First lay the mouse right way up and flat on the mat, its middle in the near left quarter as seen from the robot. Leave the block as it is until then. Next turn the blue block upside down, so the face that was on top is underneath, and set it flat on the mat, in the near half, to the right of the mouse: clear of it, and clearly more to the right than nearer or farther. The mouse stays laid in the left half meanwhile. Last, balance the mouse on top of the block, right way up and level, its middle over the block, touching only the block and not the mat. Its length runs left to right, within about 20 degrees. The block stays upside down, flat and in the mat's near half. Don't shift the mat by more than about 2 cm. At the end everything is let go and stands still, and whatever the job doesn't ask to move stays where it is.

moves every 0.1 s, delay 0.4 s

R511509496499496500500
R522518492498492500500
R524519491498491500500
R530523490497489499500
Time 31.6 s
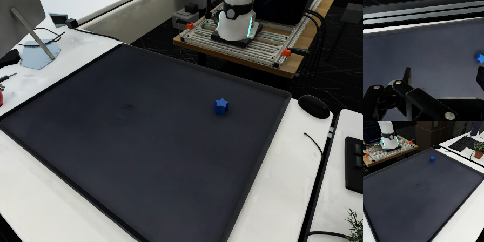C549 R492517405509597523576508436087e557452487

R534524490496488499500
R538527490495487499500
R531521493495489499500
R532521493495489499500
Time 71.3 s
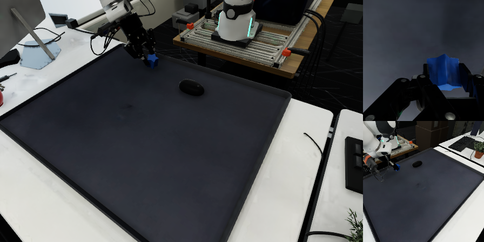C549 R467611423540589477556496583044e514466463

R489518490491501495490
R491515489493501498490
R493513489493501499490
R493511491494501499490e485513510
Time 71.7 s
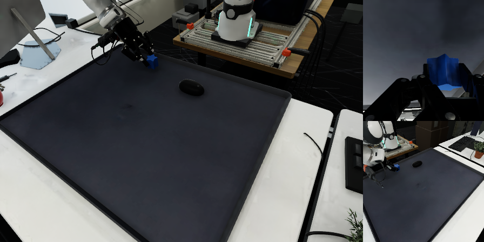C549 R466614423557575466556496583044e503473465

R492511492494502500490e485512512
R491509495494502500490
R490509499496502501490
R490508500497501502490
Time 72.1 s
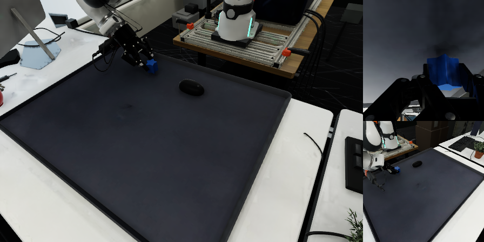C549 R466617422559573465555495584044e498477466

R491507499497500502490
R492507498497500502490
R492507498498500502490
R493507499498500502490
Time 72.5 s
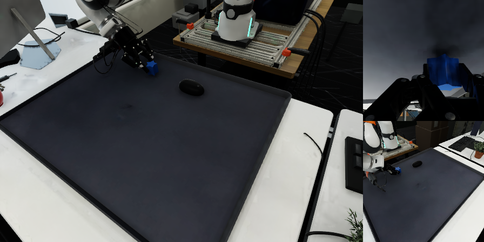C549 R466618421560571462556497583044e496479468

R494506500
R497504500
R499502500
R499500499
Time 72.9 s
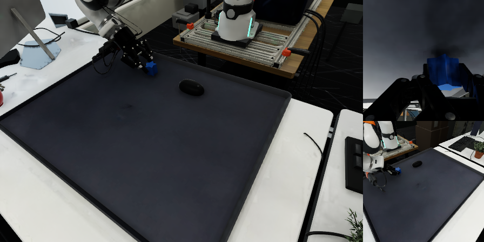C549 R465619421559571461556498583044e495480468

hold
R500500499500501501534
R500500499500501501534
R500500499500501501534
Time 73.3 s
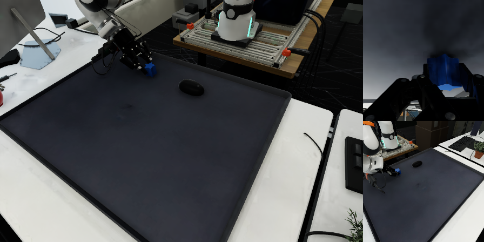C549 R464620421559571461556499583044e494481469

R502499499500500500525
R503499499500500499516
R503499500500500499507
R503499500
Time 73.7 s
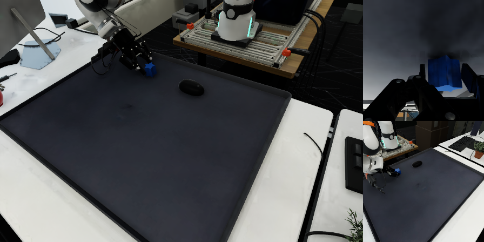C549 R463620421558571461556500583057e494481469

R503499500
R502499500
R502499500
R502498500
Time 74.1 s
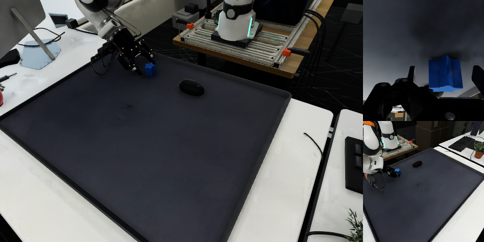C549 R464620421558571461556500583078e495480468

R501498500
R501498500
R501484500502500503500
R501470500505500507500
R508458495509501513500
R515449492513501518500
R528458487515500521500
R539469486516500521500
R538482490514500518500
R539491491513500517500
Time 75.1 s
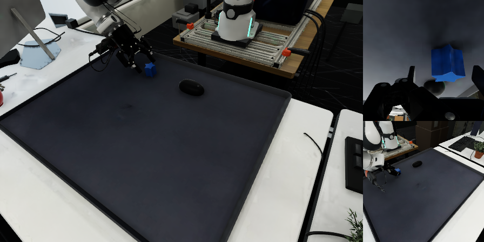C549 R464615419555575463556500583078e500476468

R537496491512500518500
R532498491511500517500
R534497487512500518500
R534495484512500518500
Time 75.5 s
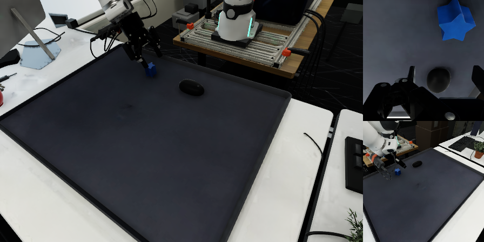C549 R473606411541587473556500583078e517463466

R531494484511500517500
R529493484509500517500
R524494486508500516500
R519494488506500514500
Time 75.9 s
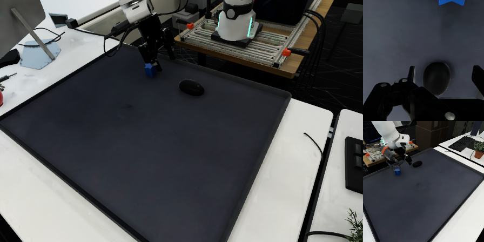C549 R486607405526595484555498583078e528459464

R514494489505501512500
R508494492503501510500
R505494492502501509500
R504495493502500508500
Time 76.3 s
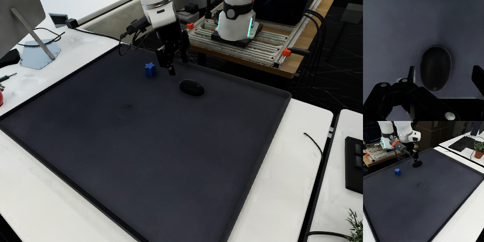C549 R496607400514599494555497584078e535457463

R504495493501500508500
R504495492501500507500
R504495492501500507500
R504494492501500507500
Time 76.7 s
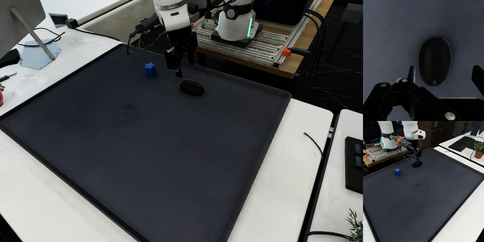C549 R500607398508600498555497583078e538456463

R503494493500500507500
R501494494499500506500
R499494495499500505500
R497494497499500504500
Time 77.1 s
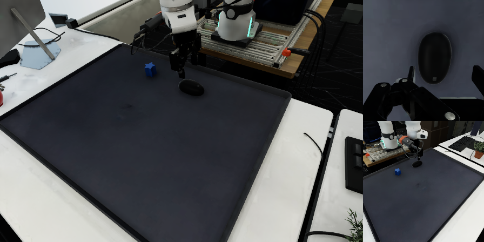C549 R502607396505600501555497583078e538456463

R497494497498500504500
R497494497498500504500
R497494497498500504500
R497495498499500503500
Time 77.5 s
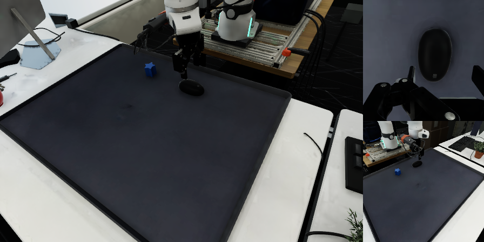C549 R503607396503600502555497583078e539456462

R498496499
R499498500
hold
hold
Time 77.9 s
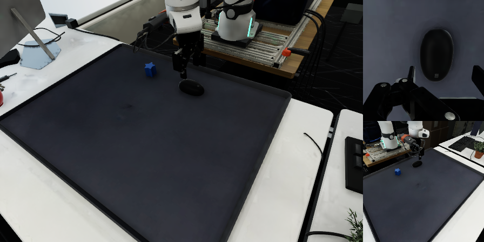C549 R503606395501600501555499583078e539456463

hold
hold
hold
hold
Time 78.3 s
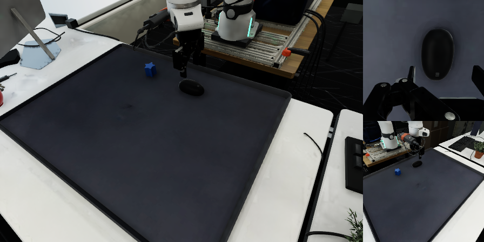C549 R503605395499600500555500583078e540456464

hold
hold
hold
R500515499
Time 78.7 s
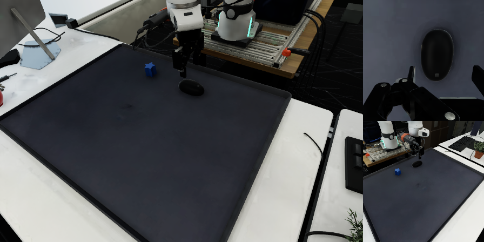C549 R502605395499600500555500583078e540456464

R500525498500501500500
R501530498
R501533499
R500531499
R498527498
R498523498
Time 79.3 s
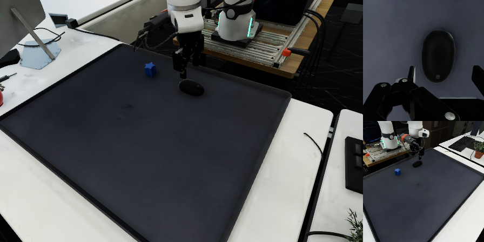C549 R503609395499600500555501583078e538457462

R497519496
R497515495
R497513495
R497513495
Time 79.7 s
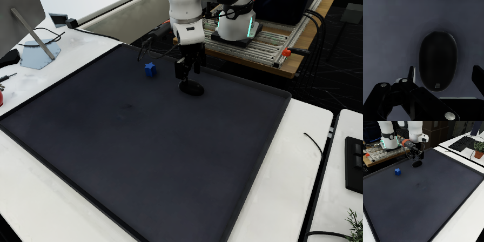C549 R503616396499600500556500583078e533459457

R497514495
R497513495
R497511495
R497508495
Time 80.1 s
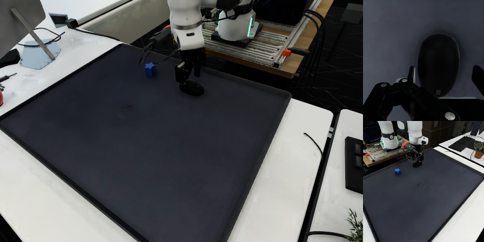C549 R503619396500600500556500583078e531461455

R496506496
R496505496
R496504496
R498504496
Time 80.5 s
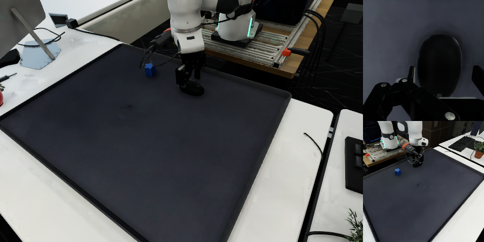C549 R504621396500600500556500583078e529462453

R499504497
R500502499
hold
hold
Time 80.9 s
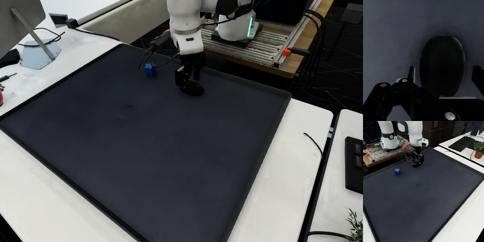C549 R503622395499600500556500583078e529463452

hold
hold
R500499501500500500460
R500499501500500500460
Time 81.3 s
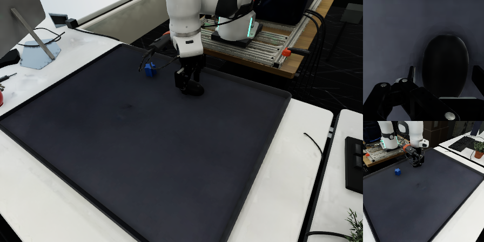C549 R503623394500600500556500583078e529463451

R500499501500500500460
R500499501500500500460
R500499501500500500460
R500499501500500500460
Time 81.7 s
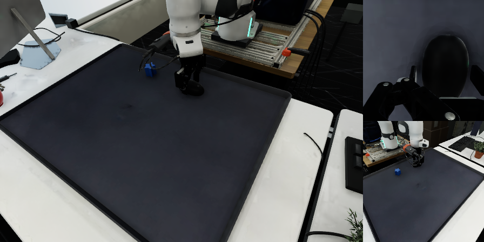C549 R503623394500600500556500583064e528463451

R500499501500500500460
hold
hold
hold
